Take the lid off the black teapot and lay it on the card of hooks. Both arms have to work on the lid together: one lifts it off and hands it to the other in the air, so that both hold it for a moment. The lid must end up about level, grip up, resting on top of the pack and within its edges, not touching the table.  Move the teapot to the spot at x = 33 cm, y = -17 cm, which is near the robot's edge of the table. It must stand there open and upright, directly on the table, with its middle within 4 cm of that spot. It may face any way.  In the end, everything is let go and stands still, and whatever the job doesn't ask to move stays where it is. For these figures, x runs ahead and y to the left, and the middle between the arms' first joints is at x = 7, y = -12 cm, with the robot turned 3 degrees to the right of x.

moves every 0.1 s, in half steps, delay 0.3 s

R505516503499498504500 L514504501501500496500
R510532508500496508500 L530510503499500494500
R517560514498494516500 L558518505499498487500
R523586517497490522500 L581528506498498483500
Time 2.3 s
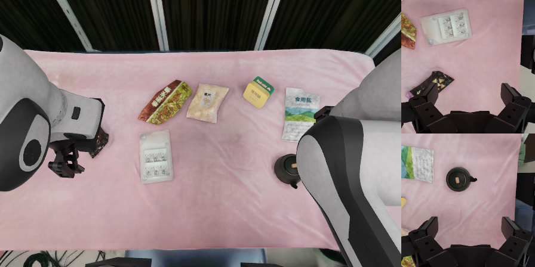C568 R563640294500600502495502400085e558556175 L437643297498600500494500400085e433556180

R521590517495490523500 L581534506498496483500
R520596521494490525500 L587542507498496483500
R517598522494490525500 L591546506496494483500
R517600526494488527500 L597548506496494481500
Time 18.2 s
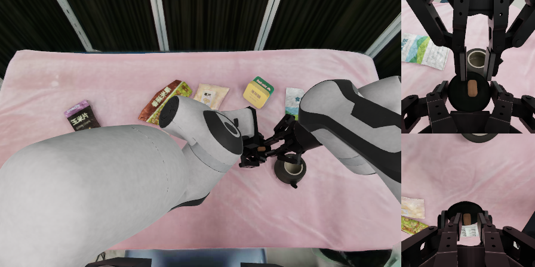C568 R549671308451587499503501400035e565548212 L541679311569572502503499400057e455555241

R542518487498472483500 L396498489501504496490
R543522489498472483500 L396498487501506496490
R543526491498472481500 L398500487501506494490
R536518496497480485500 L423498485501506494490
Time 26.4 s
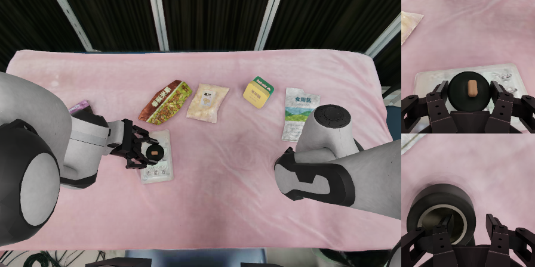C568 R580707298514598486570480432045e562553238 L465711317571571500501499400057e438563262

R497494497 L498494498
R497496497 L498494498
R495496497 L498494498
R497496497 L498494498
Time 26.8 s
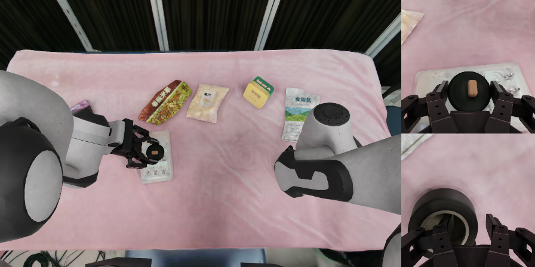C568 R580707299515598486570480432045e562553239 L465711318570571501501500400057e438563263

R497496495 L498494498
R499496496 L498494498
R499496496 L498494498
R499496496 L498494498
R499496496 L498494498
R499496496 L498494498
R499496496 L498496498
R499496496 L499496496
R499496496 L499498496
R499496496 L501498494
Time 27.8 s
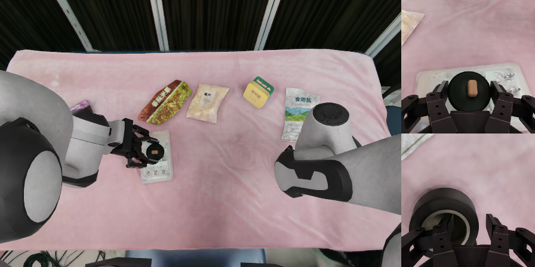C568 R580707299515598486570480432045e562553239 L465710318571571501501500400057e438563263

R498496498 L501500496
hold
hold
hold
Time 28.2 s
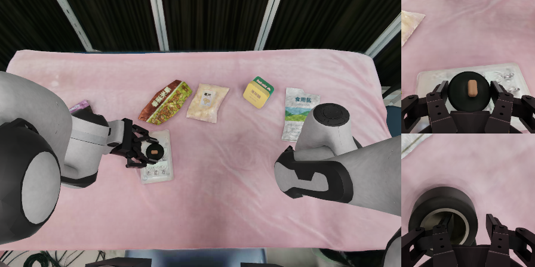C568 R580706298515598486570480432045e562553238 L465710318571571501502500400057e438563262

hold
hold
R500502500498500500460 L500500500500500500525
R500502500498500500460 L500500500500500500525
R500502502500500500460 L500500500500500500525
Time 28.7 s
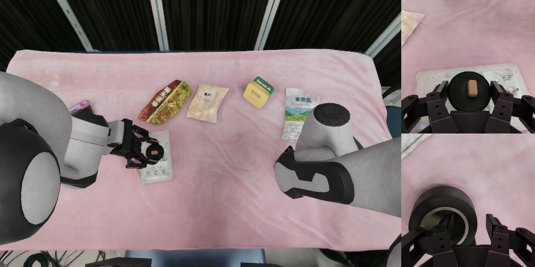C568 R580706298515598486570480432045e562553238 L465710317571571501502500400057e438562262

R502502502500500500470 L500500500500500500518
R502502502500500500483 L500500500500500500505
R502502502500500500483
R502502502500500500483
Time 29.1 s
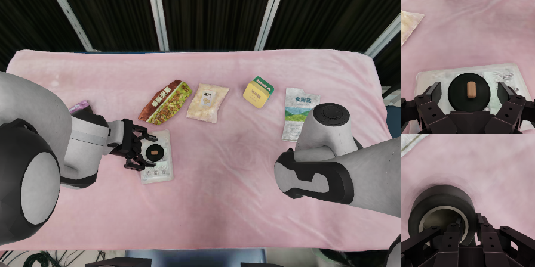C568 R580706298515598485570479432017e562553238 L465710317571571501502500400081e438562262

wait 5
R498482502 L495490497
R494464501 L489480495
R479440493 L483472494
R463416490 L477466493
R456412486 L478468489
R434424475 L470462489
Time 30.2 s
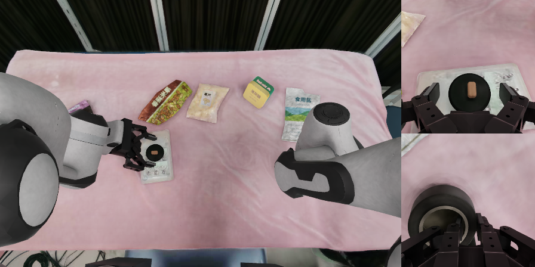C568 R580705298515598484570478432017e562552235 L464709318571571502502501400081e437562261

R416444463 L463456490494504501500
R402462451 L457450492494502501500
R397476446 L446442494494502501500
R397484446 L438436492494502499500
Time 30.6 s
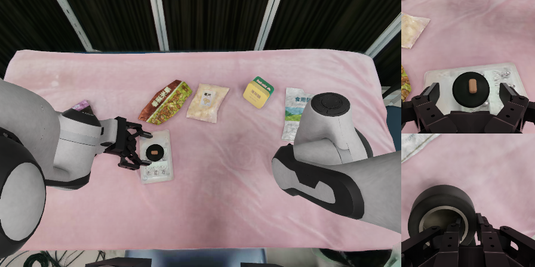C568 R574694297516597485570478433017e562549225 L461704318570571503502503400081e435559256

R401488449 L435432489494502499500
R429490461 L451450489492500500500
R431490462 L456458488492500500500
R427490459 L460462487491502502500
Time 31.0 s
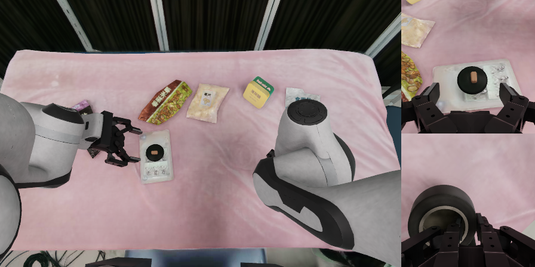C568 R558693290516598485571478433017e560548218 L451695319571570504502503400081e432556250

R414490454 L454462486491502502500
R433488462 L464470488491502502500
R429488461 L467474491494502501500
R427488459 L473478492491502502500
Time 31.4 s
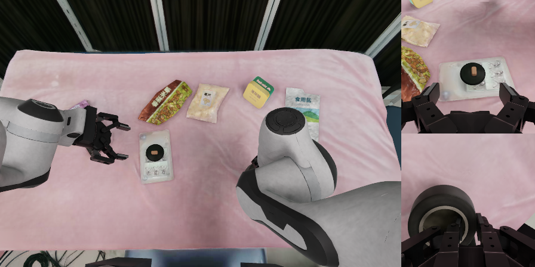C568 R547693286516598485571478433017e559548215 L445689318571570504502503400081e430554245

R416488454 L473482492491502502500
R437488463 L479486493491502502500
R433492460 L485490495491502502500
R431496460 L489494495491502502500
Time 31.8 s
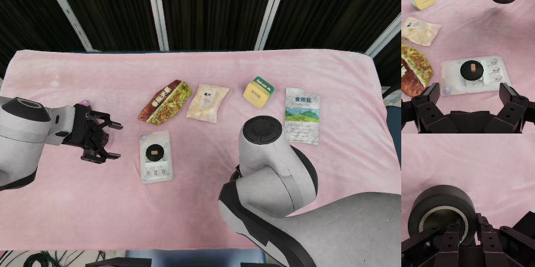C568 R538693282516598485571478433017e558548214 L442686318571570504502503400081e429553243

R423498458 L491496496491502502500
R439498464 L491496496491502502500
R447508470 L491496496491502502500
R459518474 L492496498493502503500
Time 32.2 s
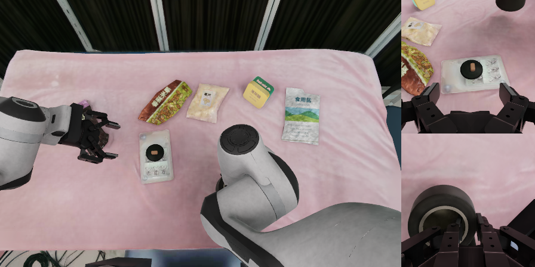C568 R526693277516598485571479433017e556548213 L441685317571570504503503400081e428552242

R462524479 L493496503
R463530481 L497498503
R465530484
R470528487
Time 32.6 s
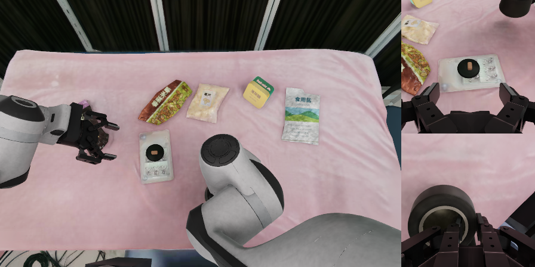C568 R521693274516598486571479433017e555548213 L440685317570571501502500400081e428552242

R474526490
R475524492
R475524492
R475524492
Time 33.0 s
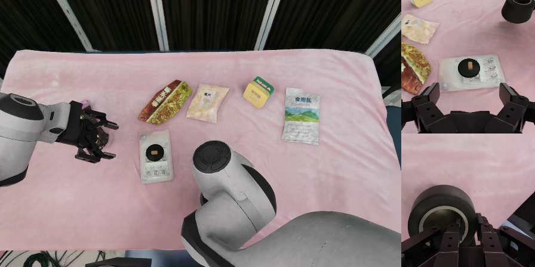C568 R519697272516598486571479433017e553548216 L440685317570571501502500400081e428552242

R475522494
R479518495
R480512498
R482510500
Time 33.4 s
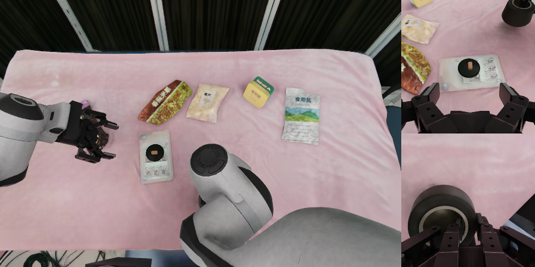C568 R517698272516598486571479433017e552548217 L440685317570571501502500400081e428552242

R484506500
R484506500
R486506499
R490506500
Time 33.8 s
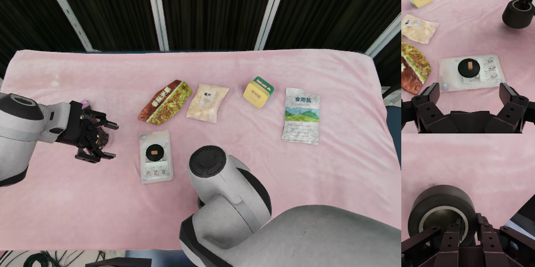C568 R517699272516598486571479432017e551549219 L440685317570571501502500400081e428552242

R496504501
hold
hold
hold
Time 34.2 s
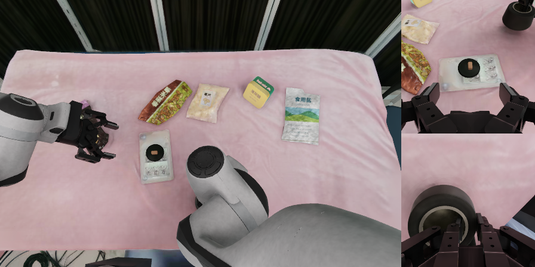C568 R515700271515598485570479432017e550549220 L440685317570571501502500400081e428552242

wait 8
R502510498
R500522498
R499530496
R501538494
R504538493
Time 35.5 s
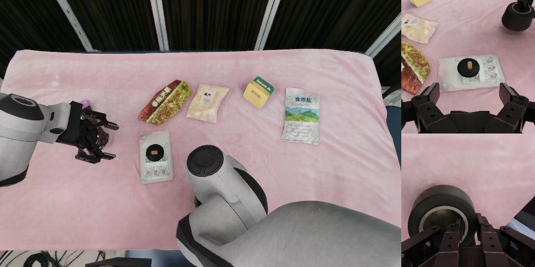C568 R514701272514598486570480431017e549549221 L440685317570571501502499400081e428552242

R503536495
R505526497
R504518499
R504512501501496496528
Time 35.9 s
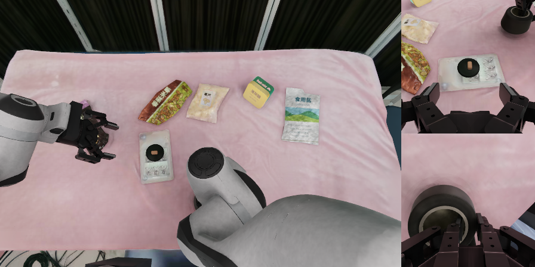C568 R514705271513598485570480431017e548550224 L440685317570571501502499400081e428552242

R504508501501496496528
R504506501503496497528
R504506501501496496520
R502506500500498498507
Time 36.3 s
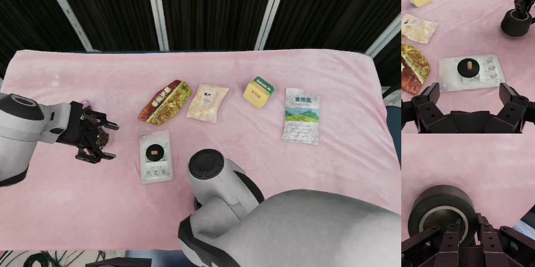C568 R514706271513598485570480431032e547550226 L440685317570571501502499400081e428552242

R502506498
R502506498
R500506498
hold
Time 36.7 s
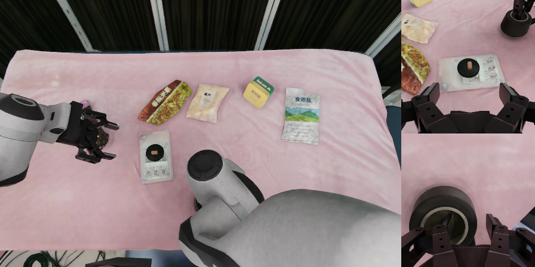C568 R515706271514598486570480432045e547550226 L440685317570571501502499400081e428552242

hold
hold
hold
R500486502
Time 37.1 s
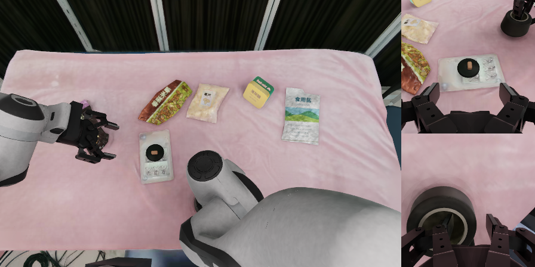C568 R515707271515598485570479432045e547550227 L440685317570571501502499400081e428552242

R500474502
R498464502
R500452498
R498432500
R496414501
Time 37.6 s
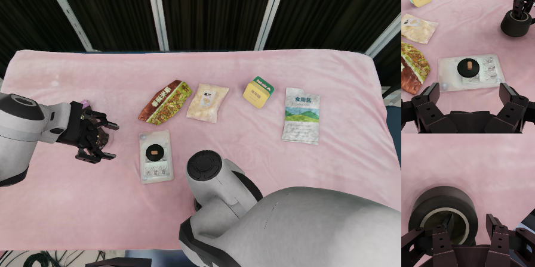C568 R514706272515598486570479432045e547550226 L440685317570571501501499400081e428552242

R491396502
R487384501
R489396495
R490412490499496506500
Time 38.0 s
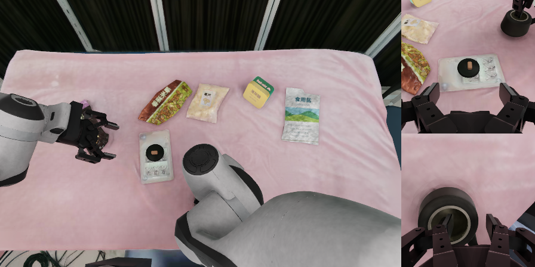C568 R514699274516598486569478431045e550549221 L440685317570571501501500400081e428552242

R491442484497496505500
R493466478495496505500
R493480476495496505500
R493486476494496507500
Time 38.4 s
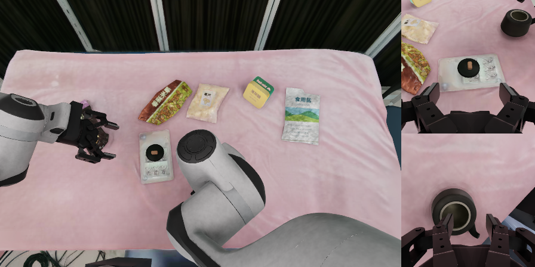C568 R513687277517598488569479430045e554548212 L440685317570571501501500400081e428552242

R493486476494496507500
R493486476494496507500
R497486479495498505500
R499486485
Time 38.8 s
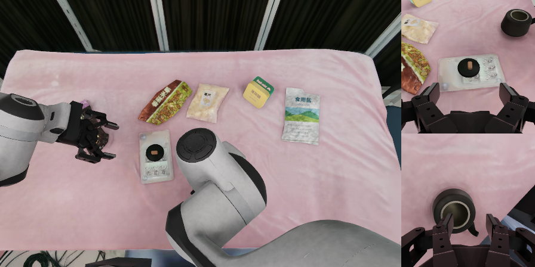C568 R513686276516598487569479431045e555548210 L440685317570571501501500400081e428552242

R502490492
R505496497
R507502497
R504504499
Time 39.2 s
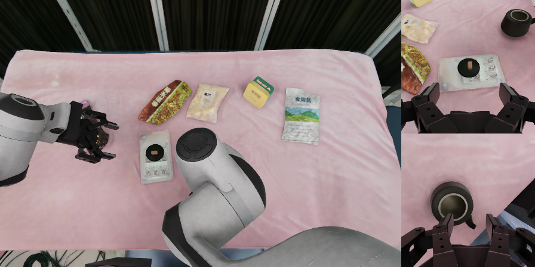C568 R511684274515598485570479432045e556548208 L440685317570571501501500400081e428552242

R500504500
R498504502
R495502503
R497502503
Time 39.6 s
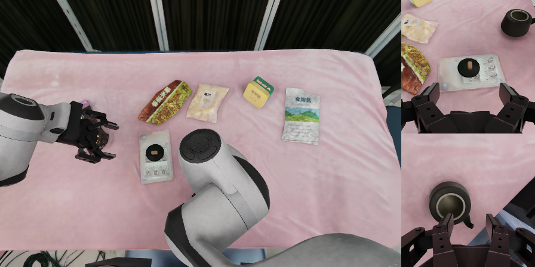C568 R513684273515598485570479432045e557548207 L440685317570571501501500400081e428552242

R497502503
R497502503
R497502503
R497502503
R497502503
R497502503
R497502503
R497502503
R497502503
R498502502
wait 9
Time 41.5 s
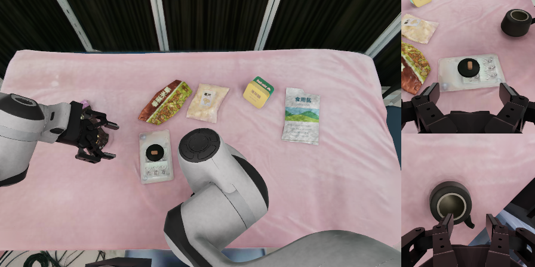C568 R512685274514598485570479432045e557548208 L440685317570571501501500400081e428552242

done
